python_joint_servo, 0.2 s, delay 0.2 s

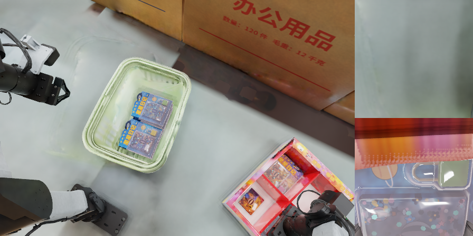R joints -23 97 56 -58 4 85, 218 -307 41, -16 0 -99, -94 32 15, 67. L joints 51 89 91 -78 13 39, 229 422 237, 32 5 -94, 18 -98 1, 82. Camera 147 -5 783, 30 16 -94, 48 -87 0
right.servo_j([-0.407, 1.700, 0.984, -1.007, 0.066, 1.488])
right.gripper.move(0.067)
left.servo_j([0.887, 1.550, 1.591, -1.361, 0.221, 0.677])
left.gripper.move(0.082)

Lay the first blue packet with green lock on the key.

right.servo_j([-0.402, 1.705, 0.993, -1.032, 0.082, 1.505])
right.gripper.move(0.056)
left.gripper.move(0.083)
